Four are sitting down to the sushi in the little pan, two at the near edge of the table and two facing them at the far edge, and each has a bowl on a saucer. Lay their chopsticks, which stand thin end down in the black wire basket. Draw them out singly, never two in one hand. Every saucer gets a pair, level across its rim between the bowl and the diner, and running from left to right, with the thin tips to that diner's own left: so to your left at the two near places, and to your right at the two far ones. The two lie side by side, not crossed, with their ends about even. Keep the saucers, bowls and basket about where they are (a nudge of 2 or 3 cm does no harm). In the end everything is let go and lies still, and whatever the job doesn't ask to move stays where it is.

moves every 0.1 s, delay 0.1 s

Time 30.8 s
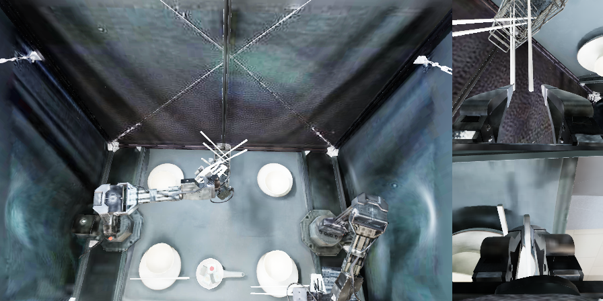C563 R589796239475597501494500400006 L488747363488567574578460549039

R505505502 L499509505
R505505503 L499508505
R505505503 L499508505
R505504502 L499506504
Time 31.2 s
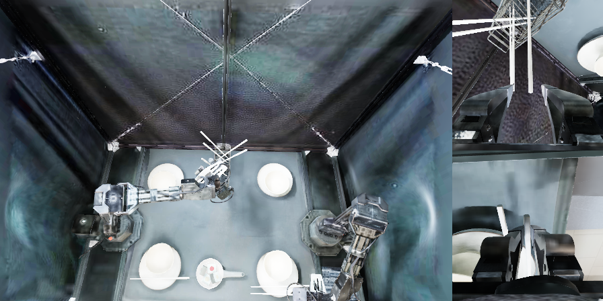C563 R589796239475597501494500400006 L488748364488566574578460549039

R505504502 L500506503
R505504502 L500505503
R505504502 L500503502
R505504502 L500503502
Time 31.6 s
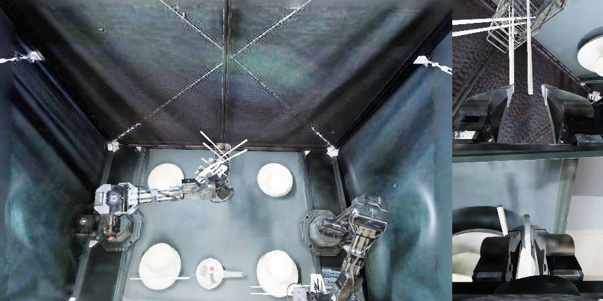C563 R589796239475597501494500400006 L488749364487566574578460549039

R505504502 L500503501
R505504502 L500503501
R503504502 L500503501
R502503501 L500503501
L499502501
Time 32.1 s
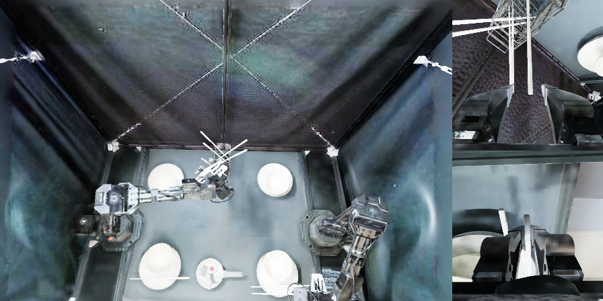C563 R590797239476597502495501400006 L488749364487566574578460549039

L499502501
hold
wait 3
R499503502 L499505506
R498506505500501500495 L498509511499501500500
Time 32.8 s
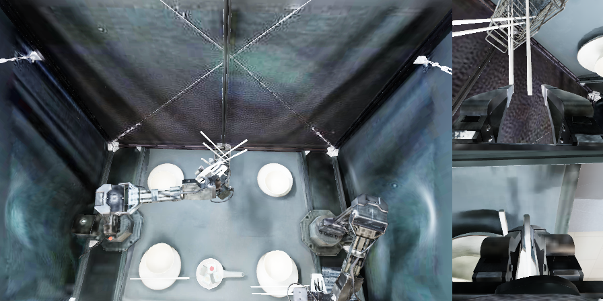C563 R590797240476597502495501400006 L487749364487566574578460549039

R497507505500502500495 L497513515
R496507505 L497513516
R495504504500503501495 L498511513
R496503503 L499509509
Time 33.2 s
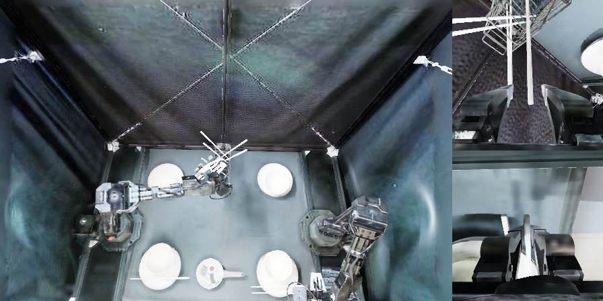C563 R590800241476597502496501400006 L487753369487566574578461549039

R496501502500502501514 L500505504500500501460
R497501502500501500507 L500502501500500500460
R497500502 L500501500500500500475
R497500501 L501499499500500500495
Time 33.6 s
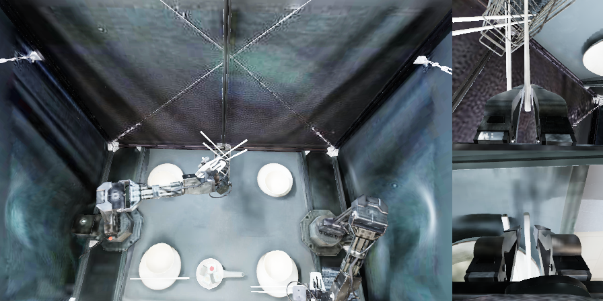C563 R590800241476597502495501400013 L486755371487566574578461549004

R497500502
R497500502
R498500502
R499492498499501500500 L499493498
R500485494498501500500 L498486498500501499496
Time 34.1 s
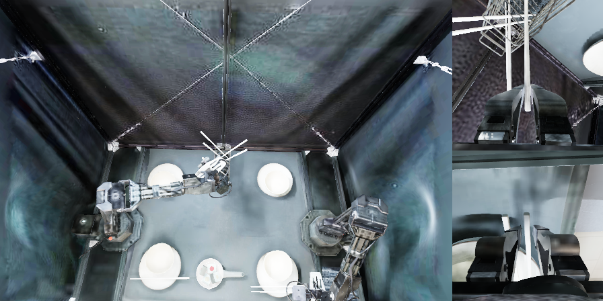C563 R590800241476597502494501400012 L486755371487566574578461549004

R501472493497501500500 L494477499
R502463493497500501500 L492468498
R503458494497500501508 L487454499500500497496
R504456495498500501508 L484446500501500497496
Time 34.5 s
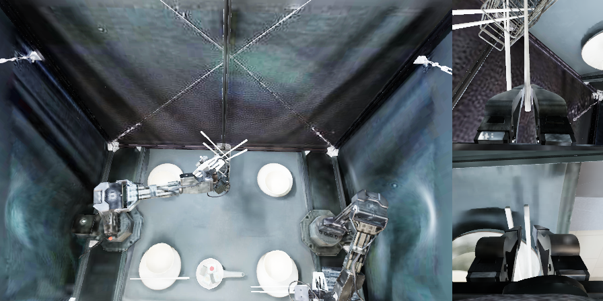C563 R591793241476597502494501400014 L484750371486566574579463548004

R503460495498500500516 L481439501501499497496
R502465496498500500513 L481437501500499497496
R501474495498500501515 L482440501500500497496
R500481496498500501509 L484444500501500497496
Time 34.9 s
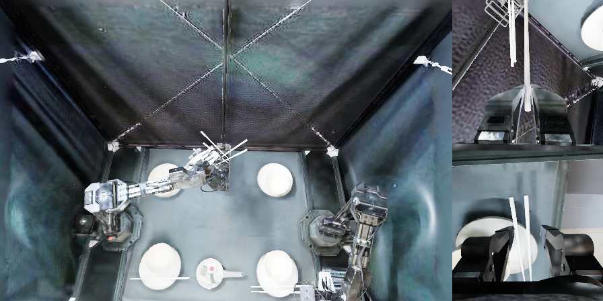C563 R592781241476597502494501400033 L478732371486566574579463548004

R500488495 L488457500
R498491496 L491467500
R499493496 L495479500
R498493495 L496486500
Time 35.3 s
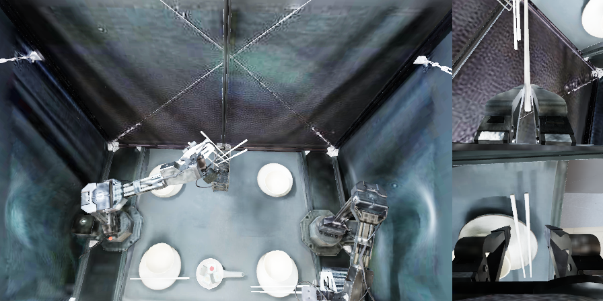C563 R593779241476597502494501400039 L475721371486566574579462548004

R498493496 L497490501
R499494495 L498491501
R499494496 L498491500
R499494495 L498491500
R498494496 L497491501
R498494496 L497491501
R498494496 L498491500
R498494496 L498491500
R499494496 L498491500
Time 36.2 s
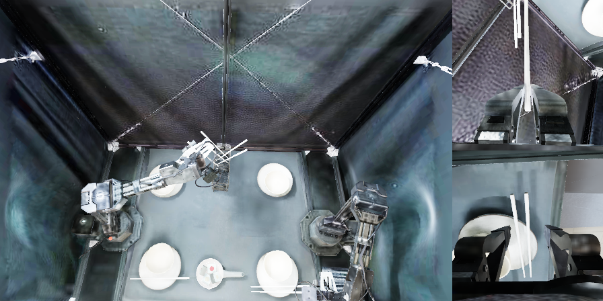C563 R593779241476597502494500400039 L475720371486566574579462549004

R499495497 L498492500
R499496498 L498492500
R499497498 L498494501
R499498498 L499495500
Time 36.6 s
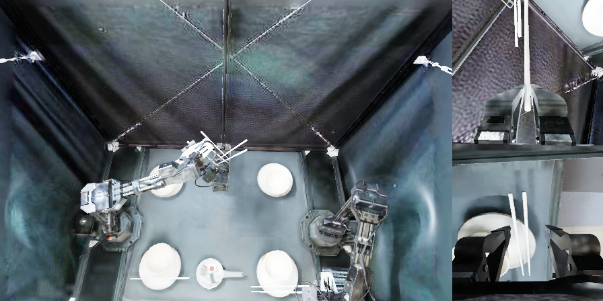C563 R592778240476597501494500400039 L474719371486566574579462549004

R499498498 L499494500
R499498498 L499495500
R499498499 L499495500
R499498499 L499495500
R499498499 L499495500
R499498499 L500496500
R499498499 L499497500
R499498499 L499498501
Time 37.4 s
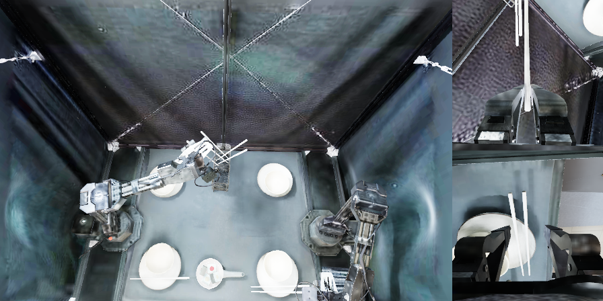C563 R592778240476597501494499400039 L474718371487566574578461548004

R499498499
R499498499 L500499496498501499496
R499498499 L500499491496502499496
R499498499 L502502474489508497496
R499498499 L503505459484512496496
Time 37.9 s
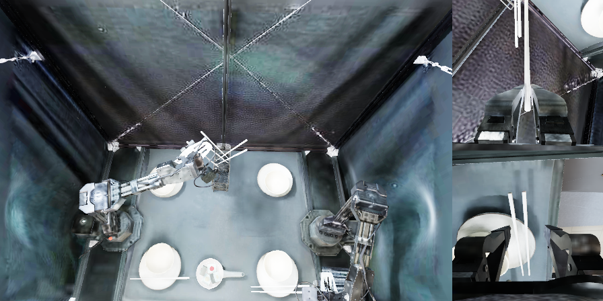C563 R592778240476597501494499400039 L474718370489568572579462548004

R499498499 L504508446480517498496
R500499499 L505514439479520501496
R495499504501503500500 L504521438479521506496
R491498508503506500500 L503526438479522510496
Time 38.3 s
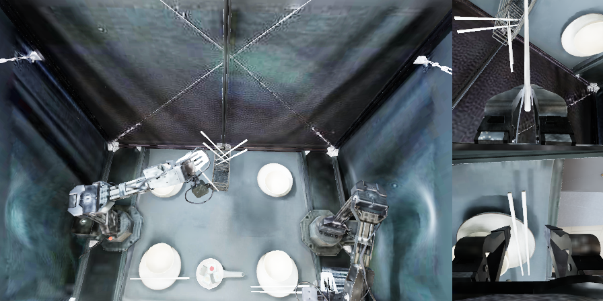C563 R592778240476597501494499400039 L475719353503583556586470540004

R477497526510517501500 L501532440481523515496
R465496541517527502500 L500536442483525518496
R457495554522534503500 L499540444485526521496
R456493559524537504500 L499542445486527523496
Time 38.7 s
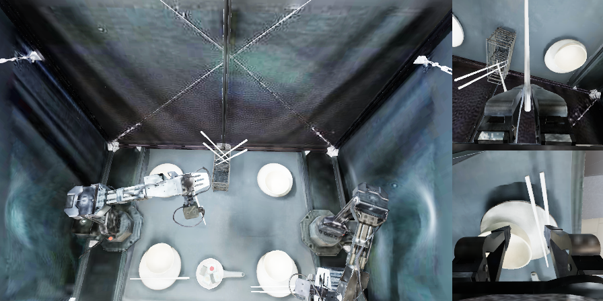C563 R584777250477595519473512405039 L474728333502593537598491518004

R458491561525537505500 L499546446487528524496
R459490562525537505500 L498547445487529525496
R460489563525536506500 L496547444487530524496
R460489564526536506500 L495546443487530523496
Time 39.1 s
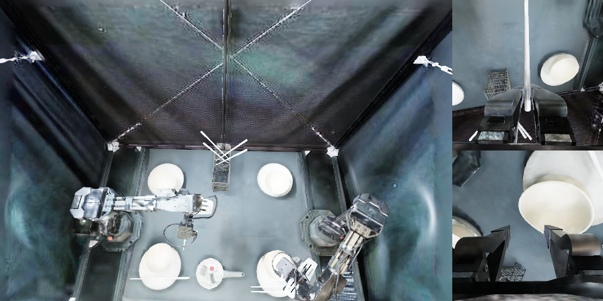C563 R569774271489584554434534433039 L474740316488596525597516483004

R460489566526535507500 L493545441486529521496
R460488567526535508500 L492545440484529520496
R461487568526534509500 L490545439483527518496
R462487569526533510500 L489545439482525517496
